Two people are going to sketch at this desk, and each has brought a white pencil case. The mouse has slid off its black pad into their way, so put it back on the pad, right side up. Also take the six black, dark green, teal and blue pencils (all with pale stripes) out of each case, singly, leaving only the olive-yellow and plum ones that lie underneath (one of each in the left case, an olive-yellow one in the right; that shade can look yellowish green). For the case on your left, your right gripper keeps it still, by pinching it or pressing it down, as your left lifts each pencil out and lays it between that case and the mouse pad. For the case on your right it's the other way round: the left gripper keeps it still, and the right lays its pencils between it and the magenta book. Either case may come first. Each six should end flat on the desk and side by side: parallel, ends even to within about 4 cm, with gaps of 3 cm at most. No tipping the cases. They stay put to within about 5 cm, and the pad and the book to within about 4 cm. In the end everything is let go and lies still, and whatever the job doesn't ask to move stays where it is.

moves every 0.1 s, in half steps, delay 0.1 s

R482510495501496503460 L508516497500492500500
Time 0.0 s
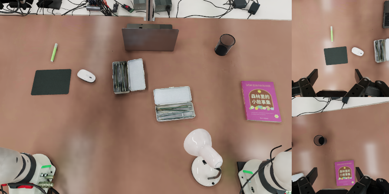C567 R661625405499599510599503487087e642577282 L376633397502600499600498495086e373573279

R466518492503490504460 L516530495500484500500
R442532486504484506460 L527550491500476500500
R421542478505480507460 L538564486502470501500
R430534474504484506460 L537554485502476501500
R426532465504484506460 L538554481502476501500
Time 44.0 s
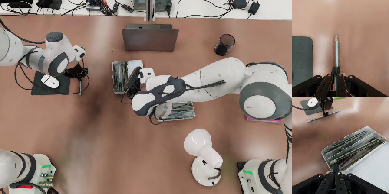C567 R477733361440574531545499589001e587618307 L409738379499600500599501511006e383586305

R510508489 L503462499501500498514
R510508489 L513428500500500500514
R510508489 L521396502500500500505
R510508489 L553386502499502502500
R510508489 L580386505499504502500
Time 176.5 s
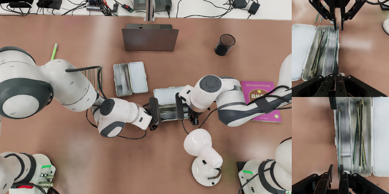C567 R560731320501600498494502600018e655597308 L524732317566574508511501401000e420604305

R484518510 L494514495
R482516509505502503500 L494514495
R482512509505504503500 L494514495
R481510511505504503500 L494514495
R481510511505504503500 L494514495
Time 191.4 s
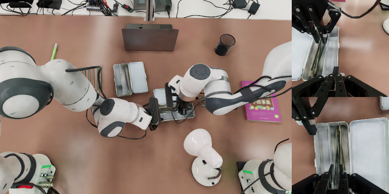C567 R545732332492600498492502600016e650606317 L524732317566574508511501401000e420604305

R486520515 L494514495
R486520515 L494514495
R487518516 L494514495
R487516513 L494514495
R487514512 L494514495
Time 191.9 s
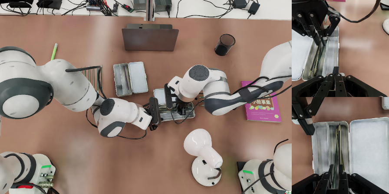C567 R544734333492600498491501600016e649607318 L524732317566574508511501401000e420604305

R488514510 L494514495
R488514510 L494514495
R488514510 L494514495
R490512506 L494514495
R494512504 L494514495
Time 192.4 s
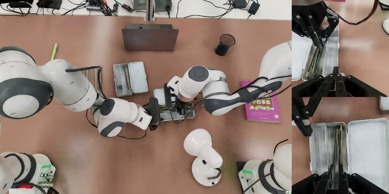C567 R544735334492600500492500600016e649608319 L524732317566574508511501401000e420604305

R497510501 L494514495
R499510497 L494514495
R499504497 L494514495
R499496502 L494514495
R501494503 L494514495
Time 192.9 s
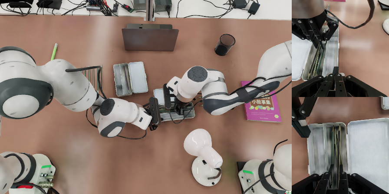C567 R543737334491600499492501600016e648610320 L524732317566574508511501401000e420604305

R501494503 L494514495
R501494503 L494514495
R501492503 L494514495
R501490503 L494514495
R503490504501504498500 L494514495
R506492505501508498500 L494514495
R506494505501510498500 L494514495
R506496505501508498500 L494514495
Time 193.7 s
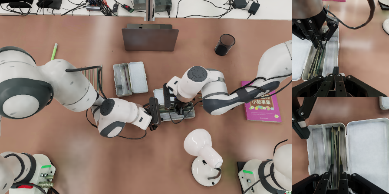C567 R543736334491600499495501600016e648610320 L524732317566574508511501401000e420604305

R506496505501506498500 L494514495
R506498505 L494514495
R506500505 L494514495
R506502505 L494514495
R506500505 L494514495
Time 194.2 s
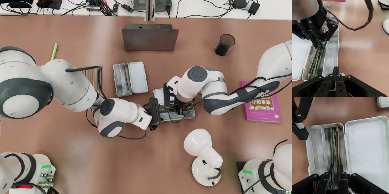C567 R543737334491600499498501600016e648610320 L524732317566574508511501401000e420604305

R506500505 L494514495
R504500504 L494514495
R504500504 L494514495
R504500504 L494514495
R504500504 L494514495
R505500503 L494514495
R504498502 L494514495
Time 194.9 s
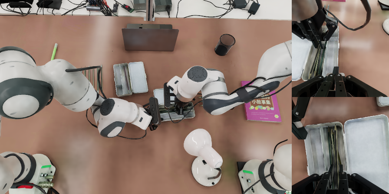C567 R543737334491600499498501600016e649610320 L524732317566574508511501401000e420604305

L494514495
L494514495
L494514495
L494514495
L494514495
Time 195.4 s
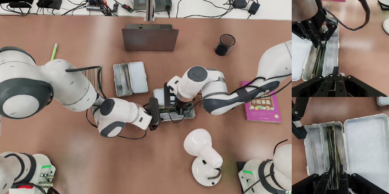C567 R543737334492600499498501600016e649610320 L524732317566574508511501401000e420604305

L494514495
L494514495
L494514495
L494514495
L494514495
L494514495
L494514495
L494514495
L494514495
L494514495
L494514495
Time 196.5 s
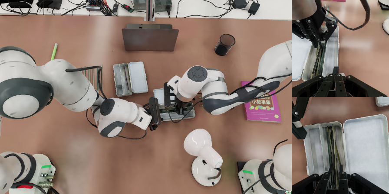C567 R543737335492600500498500600016e648609320 L524732317566574508511501401000e420604305

L494514495
L494514495
L494514495
L494514495
R502500496500498500500 L494514495
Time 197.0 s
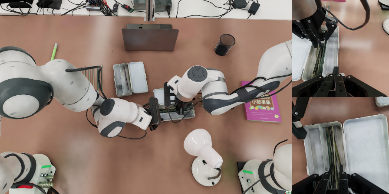C567 R543736335492600500498500600016e648609320 L524732317566574508511501401000e420604305

R504500493500496500500 L494514495
R504502493501494498500 L492514494
R503502490501492498500 L494514495
R502504492500494500500 L494514495
R501506494 L494514495
R500506496 L492514494
R500506496 L494514495
R500506496 L492514494
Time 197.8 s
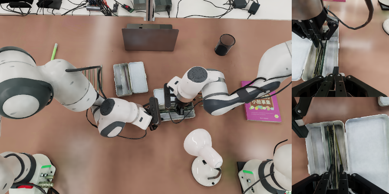C567 R544737334492600500496500600017e648609320 L524732317566574508511501401000e420604305

R500506496 L492514494
R500506496 L492514494
R500506496 L492514494
R499506497 L492514494
R497506496 L492514494
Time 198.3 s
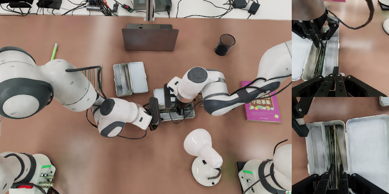C567 R544737334493600500495499600017e648609320 L524732317566574508511501401000e420604305

R496504498 L492514494
R495502497 L492514494
R494502499 L492514494
R494500499 L492514494
R494500499 L492514494
R495500497 L492514494
R496502498 L492514494
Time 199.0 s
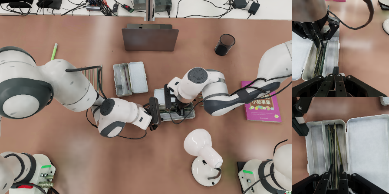C567 R544737334492600500495499600017e648609320 L524732317566574508511501401000e420604305

L492514494
L492514494
L492514494
L492514494
R498504499 L492514494
R498504499 L492514494
R498504499 L492514494
R498504499 L492514494
R498504499 L492514494
R498504499 L492514494
R498504499 L492514494
R498504499 L492514494
R498504499 L492514494
R498504499 L492514494
R498504499 L492514494
R498502499498500499484 L492514494
R498502499498500499484 L492514494
R498502499498500499484 L492514494
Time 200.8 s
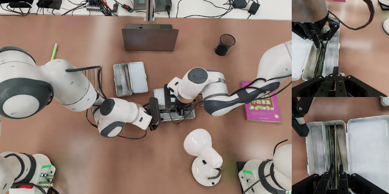C567 R544737334492600500495499600016e648609320 L524732317566574508511501401000e420604305

R500502500498500499495 L492514494
R500500500498500499495 L492514494
R502500501498500499495 L492514494
R504494502 L492514494
R505490503 L492514494
R507476504 L492514494
R507462504 L492514494
R507438504 L492514494
R511418505 L492514494
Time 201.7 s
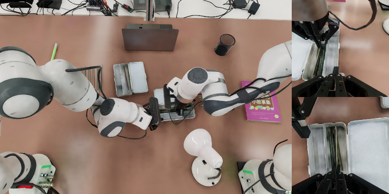C567 R543736333491600500494500600005e649609319 L524732317566574508511501401000e420604305

R538398505 L492514494
R564388505 L492514494
R597414504504498493495 L492514494
R622446503504496491495 L492514494
R633476498504496488495 L492514494
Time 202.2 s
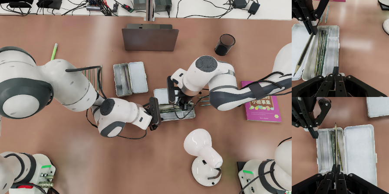C567 R546721335488599498494501600005e659606314 L524732317566574508511501401000e420604305

R635492494504496488495 L492514494
R630496496504496488495 L492514494
R626496498504496488495 L492514494
R625496500505496489495 L492514494
R626496503505496489495 L492514494
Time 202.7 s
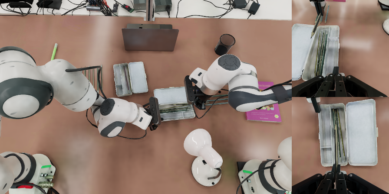C567 R564720335489599497492502600005e673603305 L524732317566574508511501401000e420604305

R626498503505496489495 L492514494
R626502503506496487495 L492514494
R624504502506496487495 L492514494
R621506500505494489495 L492514494
R614520499505494489495 L492514494
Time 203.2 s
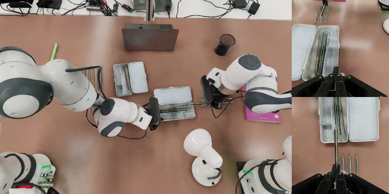C567 R583721336490599498491502600005e685602293 L524732317566574508511501401000e420604305

R606534498504496491495 L492514494
R594542496504496493495 L492514494
R568536494501496494495 L492514494
R549536496 L492514494
R535534497 L492514494
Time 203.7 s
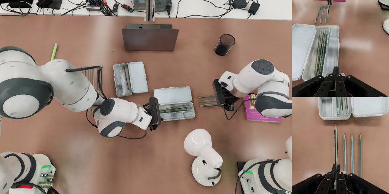C567 R601728336493600498489501599005e692603284 L524732317566574508511501401000e420604305

R528534498 L492514494
R521528499 L492514494
R516522499 L492514494
R514518503503500495495 L492514494
R513516506504500496495 L492514494
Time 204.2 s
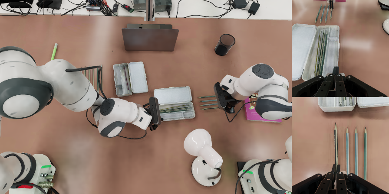C567 R603734335493600498488501599005e693605285 L524732317566574508511501401000e420604305

R513512509504502496495 L492514494
R513512509504502496495 L492514494
R513512511504504493495 L492514494
R512510513504504493495 L492514494
R509508513504504493495 L492514494
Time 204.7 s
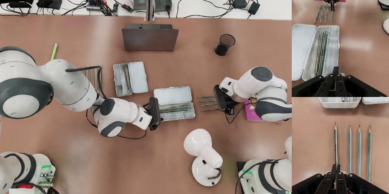C567 R604738334492600498487501599005e693606287 L524732317566574508511501401000e420604305

R510504516504504496495 L492514494
R510500516504504496495 L492514494
R511498514504506496495 L492514494
R511496514504506496495 L492514494
R511496514504504496495 L492514494
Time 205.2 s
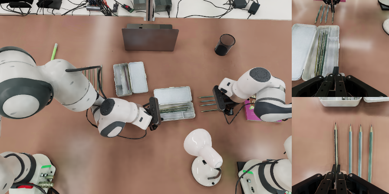C567 R604739334493600498487501599005e692606288 L524732317566574508511501401000e420604305

R512494513504504496495 L492514494
R510496512503504495495 L492514494
R510496507503502495495 L492514494
R509496504 L492514494
R508496502 L492514494
